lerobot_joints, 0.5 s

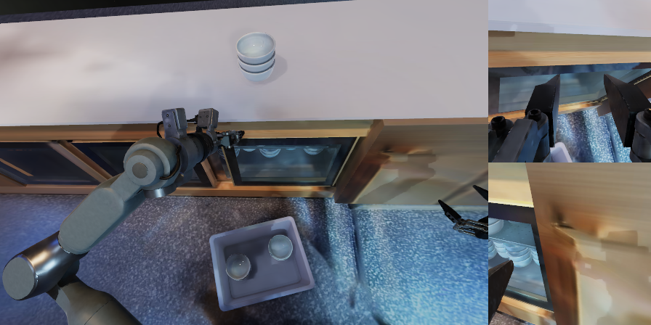R joints -118 34 109 114 69 -34 -40, 419 -450 678, 89 38 -25, 39 -92 0, 101. L joints -45 -34 42 -107 -165 35 -67, 556 110 757, 66 -40 -64, -19 -91 36, 33. Camera 151 15 1329, 48 11 -87, 5 -99 -9
{"right_j1.pos": -118.4, "right_j2.pos": 34.4, "right_j3.pos": 109.2, "right_j4.pos": 113.9, "right_j5.pos": 69.3, "right_j6.pos": -33.8, "right_j7.pos": -39.5, "right_grip.pos": 100, "left_j1.pos": -45.3, "left_j2.pos": -34.1, "left_j3.pos": 42.4, "left_j4.pos": -106.8, "left_j5.pos": -164.5, "left_j6.pos": 34.5, "left_j7.pos": -66.8, "left_grip.pos": 32}

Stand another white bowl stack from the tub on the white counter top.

{"right_j1.pos": -118.4, "right_j2.pos": 34.4, "right_j3.pos": 109.2, "right_j4.pos": 113.9, "right_j5.pos": 69.3, "right_j6.pos": -33.8, "right_j7.pos": -39.5, "right_grip.pos": 100, "left_j1.pos": -39.4, "left_j2.pos": -25.6, "left_j3.pos": 43.5, "left_j4.pos": -118.7, "left_j5.pos": -157.9, "left_j6.pos": 35.2, "left_j7.pos": -60.2, "left_grip.pos": 34}
